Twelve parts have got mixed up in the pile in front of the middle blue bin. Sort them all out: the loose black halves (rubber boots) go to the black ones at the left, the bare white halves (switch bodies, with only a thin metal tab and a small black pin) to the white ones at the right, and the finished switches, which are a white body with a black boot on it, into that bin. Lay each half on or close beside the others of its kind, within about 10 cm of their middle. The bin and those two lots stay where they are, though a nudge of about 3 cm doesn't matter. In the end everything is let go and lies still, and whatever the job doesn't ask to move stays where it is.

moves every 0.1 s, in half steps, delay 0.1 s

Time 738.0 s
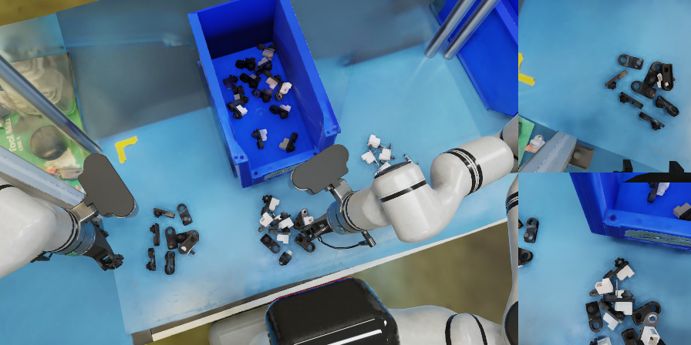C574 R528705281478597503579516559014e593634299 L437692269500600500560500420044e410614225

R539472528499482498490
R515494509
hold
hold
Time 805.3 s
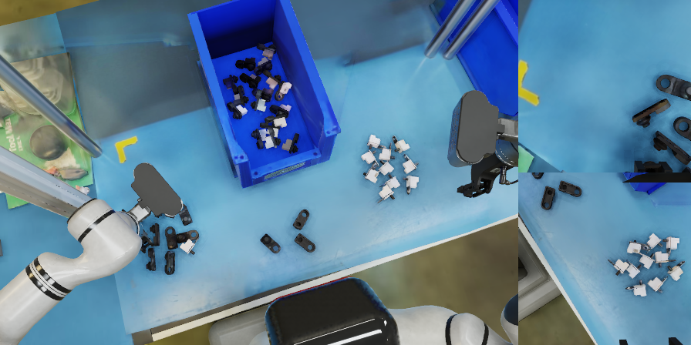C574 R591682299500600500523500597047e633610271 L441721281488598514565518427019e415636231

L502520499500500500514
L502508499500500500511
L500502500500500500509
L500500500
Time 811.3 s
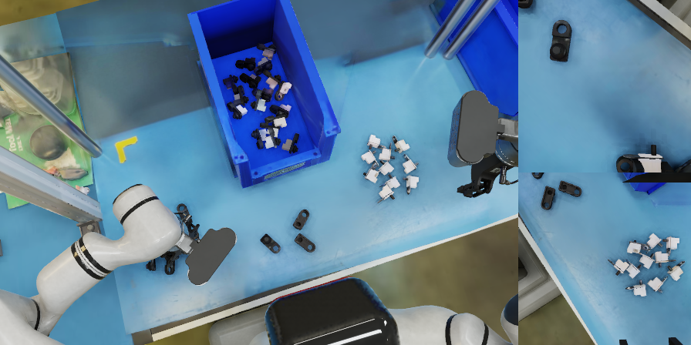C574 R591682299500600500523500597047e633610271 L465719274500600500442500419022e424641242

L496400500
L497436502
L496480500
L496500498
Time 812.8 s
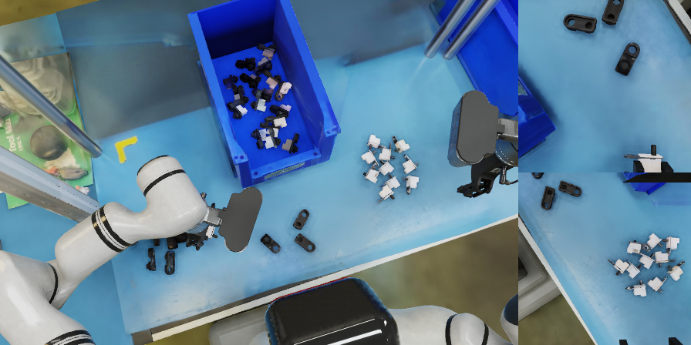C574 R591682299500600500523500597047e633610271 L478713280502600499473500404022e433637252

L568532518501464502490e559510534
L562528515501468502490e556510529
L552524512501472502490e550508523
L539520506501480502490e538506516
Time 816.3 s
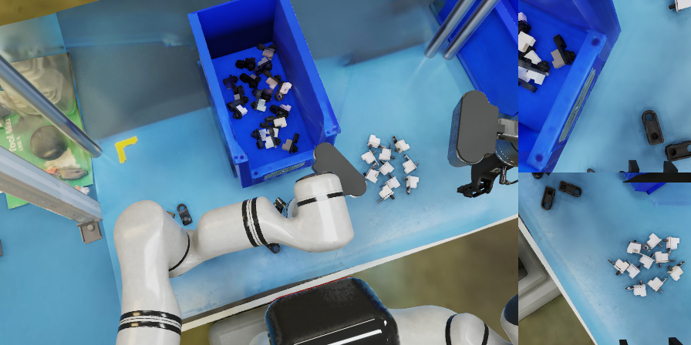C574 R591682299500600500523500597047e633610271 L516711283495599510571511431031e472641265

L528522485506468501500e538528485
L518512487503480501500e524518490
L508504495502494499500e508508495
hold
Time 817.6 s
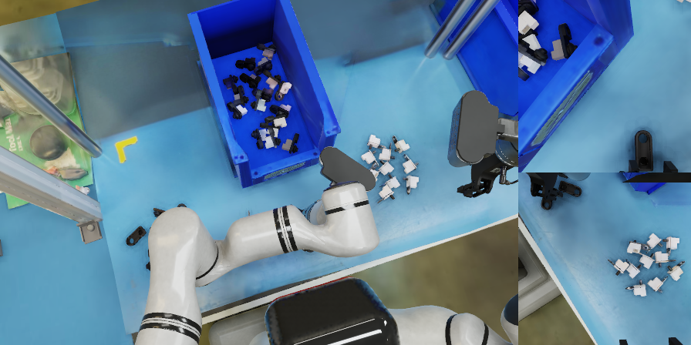C574 R591682299500600500523500597047e633610271 L523719285493599511583512446031e479644263

L502524511
L502528503
L500524500e496486505
L500514500500502500493e495476510
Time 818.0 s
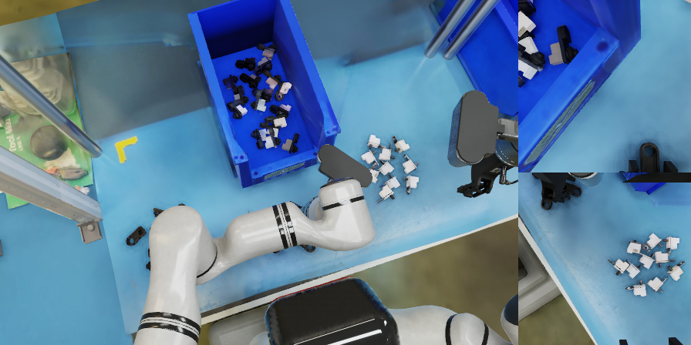C574 R591682299500600500523500597047e633610271 L523724286493599512583512446031e479643263

L500502504500502500493
L499500503500500500470
L500502500500500500474
L500500500500500500481e498478508
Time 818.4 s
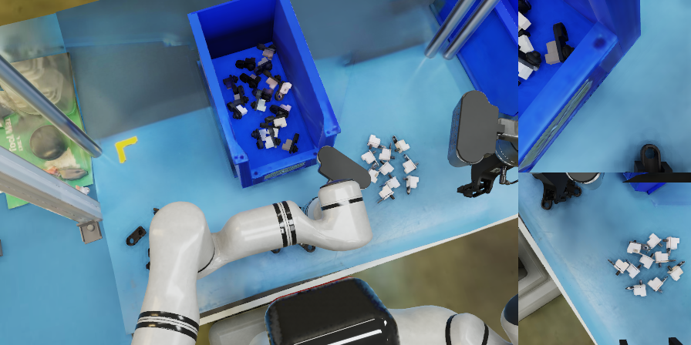C574 R591682299500600500523500597047e633610271 L523725287493599512583512445019e479640264

L500498500500500500481e498472508
L502476499500500500481
L504456495
L474438493500506500490
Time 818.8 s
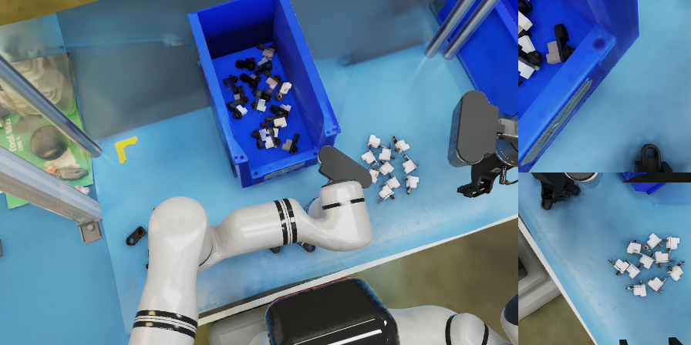C574 R591682299500600500523500597047e633610271 L523722286493599512583512445019e477636266

L439430489500514500490
L415430492500514500490e408454508
L410434493500512500490e407454502
L407438495501512502490
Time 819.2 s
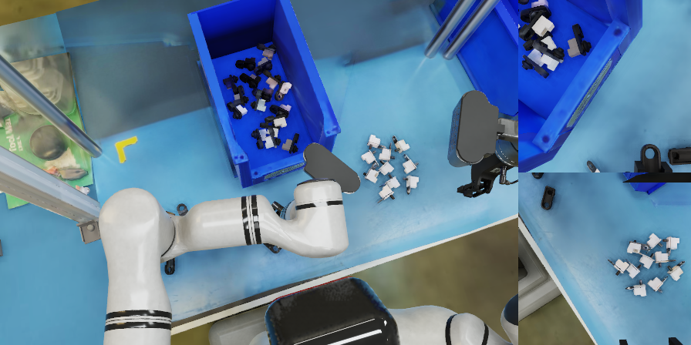C574 R591682299500600500523500597047e633610271 L512709283495599512577511437019e466629267

L409440494503512501490
L443464496500506500490
L478488502
hold
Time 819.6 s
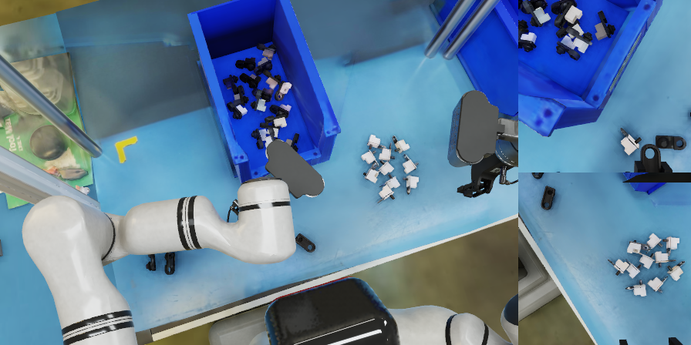C574 R591682299500600500523500597047e633610271 L499700282495599513572512432019e452623265

hold
hold
L491504501e489502497
L468518501498500497490e463508486
L433540499495498496490e429516469
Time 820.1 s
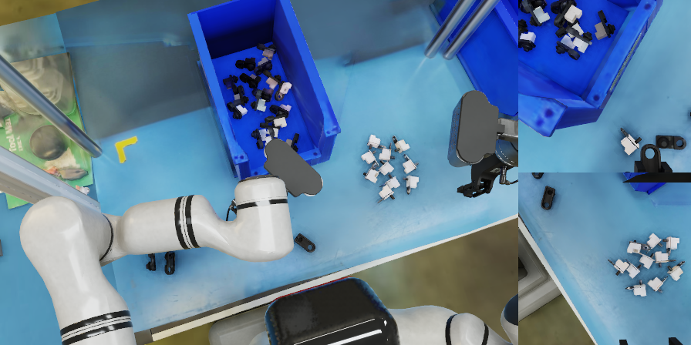C574 R591682299500600500523500597047e633610271 L498701282496599512572511431019e449624264

L403556492493496497490e406520453
L387566479491496496490e397522435
L383568460488496496490e400520424
L390564446489496497490e414516420
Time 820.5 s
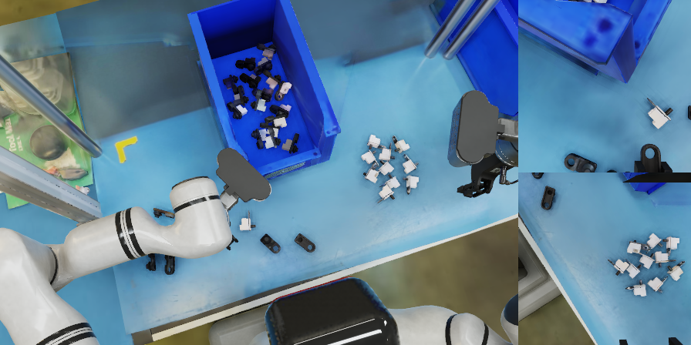C574 R591682299500600500523500597047e633610271 L479713278499600506572505431019e432628255

L414552446490496499490e436510432
L447532460493496500490e462504455
L479512485e484500479
L493502497
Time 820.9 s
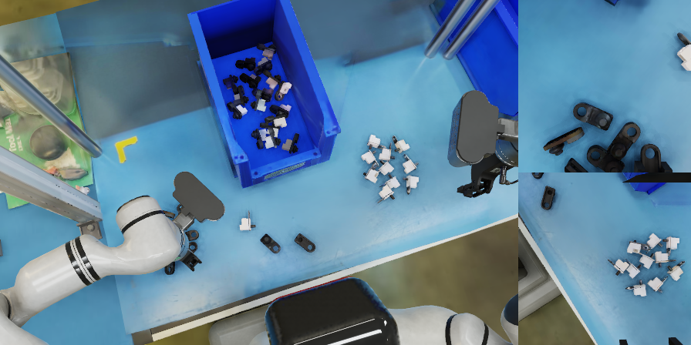C574 R591682299500600500523500597047e633610271 L465722269500600500573500432019e421630243

hold
hold
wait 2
L500508500
L500518500
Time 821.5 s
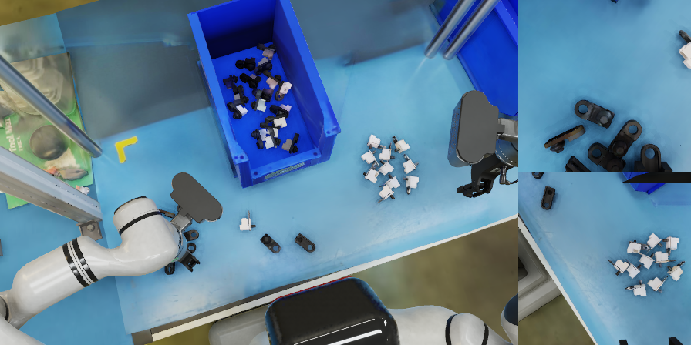C574 R591682299500600500523500597047e633610271 L464722269500600500573500432019e420630243

L502516499500500500514
L502508499500500500511
L503502501500500500509
L502498499
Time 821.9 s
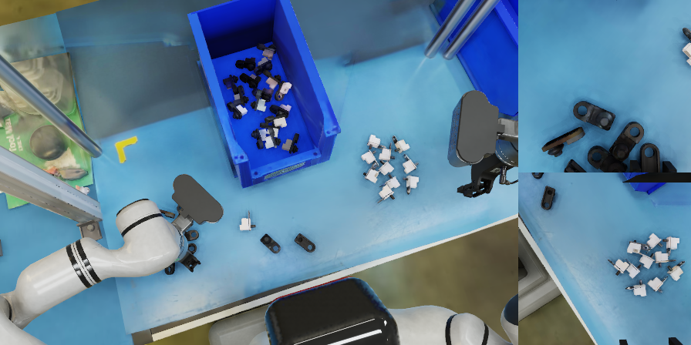C574 R591682299500600500523500597047e633610271 L464724269500600500573500432029e421631243

L500474500
L500450500
L524434508501516497500
L550432511501534497500
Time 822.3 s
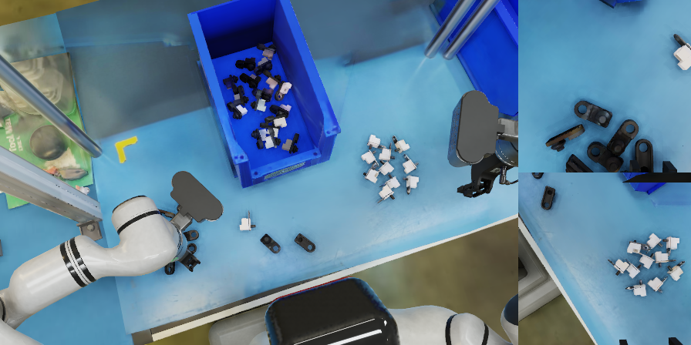C574 R591682299500600500523500597047e633610271 L465718269500600500572499430029e421627244

L572434516501540494500
L578440515500540496500
L549466510501522497500
L517490501500508500500
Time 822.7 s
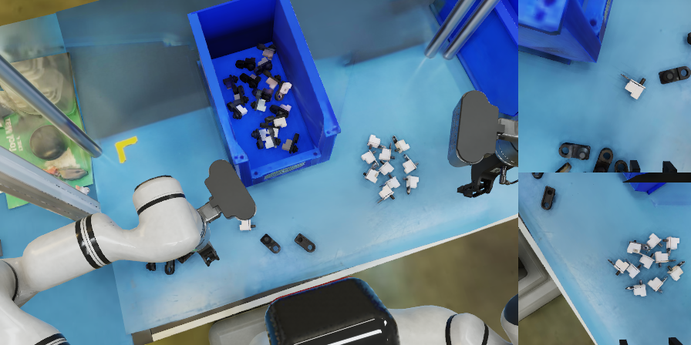C574 R591682299500600500523500597047e633610271 L478705272504600500552498415029e427621251

hold
hold
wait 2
L503502501500502500500e501502502
L510502505501508497500e505506504
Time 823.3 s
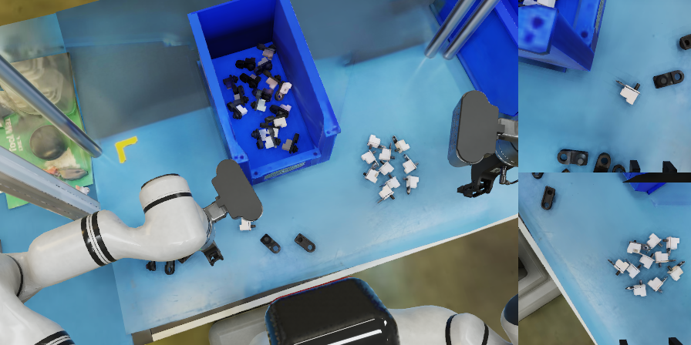C574 R591682299500600500523500597047e633610271 L479705272503600500550498413029e428621253

L522504512501516497500e511508510
L533504519501524494500e521512518
L544506522501532494500e527516521
L551508525503536493500e534520524
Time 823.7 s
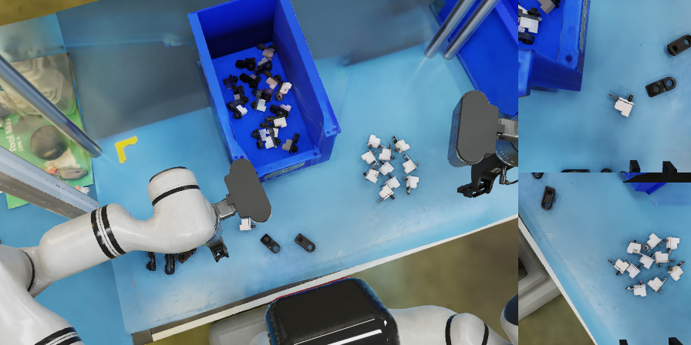C574 R591682299500600500523500597047e633610271 L484706275506600499537497407029e431623255

L559510522502540492500e539522525
L562512520500544493500e544524524
L567514520500546493500e549524526
L568516514501548494500e553526524
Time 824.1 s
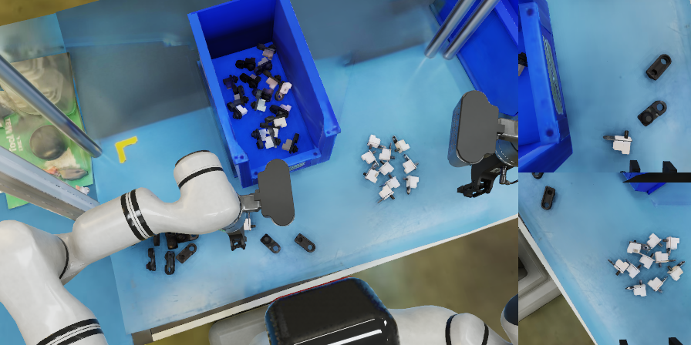C574 R591682299500600500523500597047e633610271 L495708280510599498507497400029e439627259

L566516508501548494500e552526519
L566518503500548493500e551524517
L559520500501544494500e549522514
L556518498501542494500e547520511
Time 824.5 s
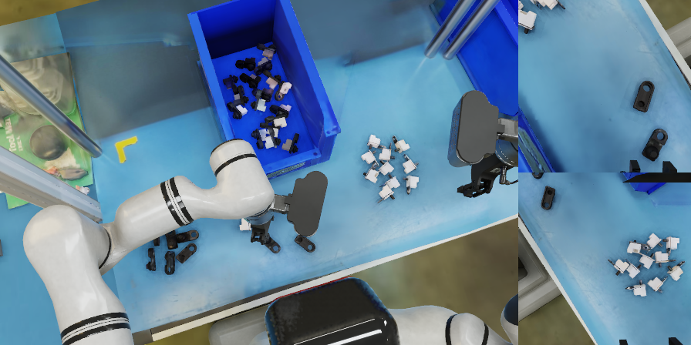C574 R591682299500600500523500597047e633610271 L508712282512599494468499405029e450632264

L551518494500540496500e546518509
L543516494500532496500e539516506
L535514492501526497500e533514503
L526510493499520498500e525510503
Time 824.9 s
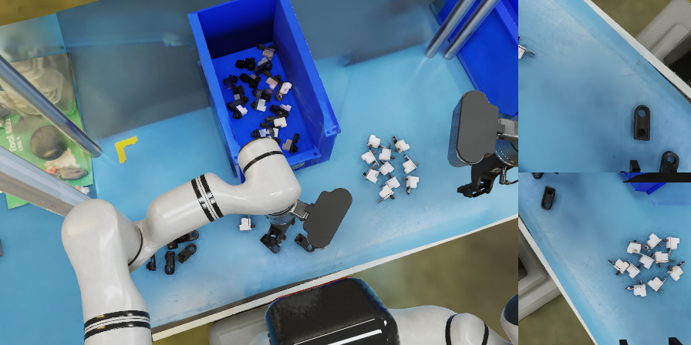C574 R591682299500600500523500597047e633610271 L517715281513599491445500416029e457635265

L517506497499512498500e517506501
L506502498e506502501
hold
hold
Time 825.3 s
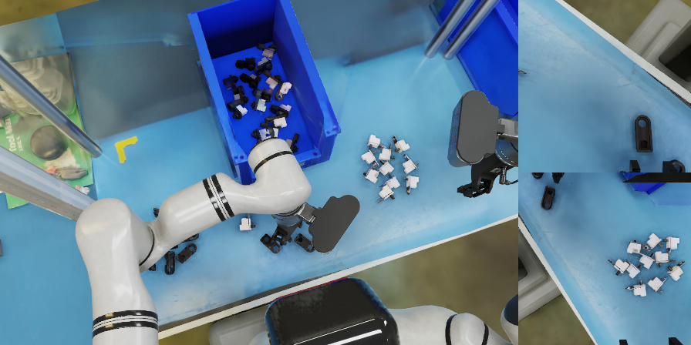C574 R591682299500600500523500597047e633610271 L518716280513599490441500419029e460636265

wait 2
L510504494
L518510487
L514508489
L515508490
L519512488
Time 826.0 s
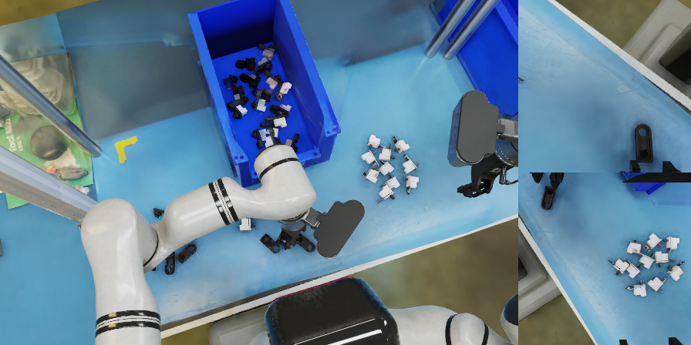C574 R591682299500600500523500597047e633610271 L521717278513599490441500419029e461637265

L514510489
L511514491
L512520493
L511526491
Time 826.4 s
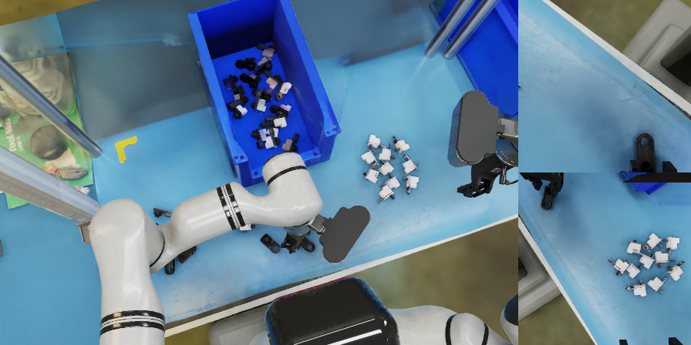C574 R591682299500600500523500597047e633610271 L523720276513599490441500419029e463639265

L507528496
L503524498
L503514498502500499495e501494502
L503508498502500499495e500488504
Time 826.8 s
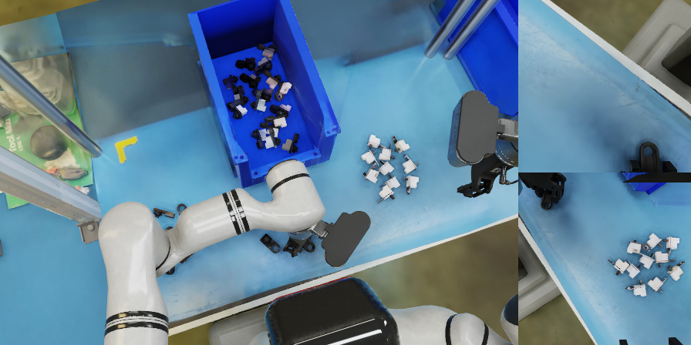C574 R591682299500600500523500597047e633610271 L524725275513599490441500419028e464641264

L502502503500500500472
L501502502500500500474
L500500500500500500481
L502498499500500500481
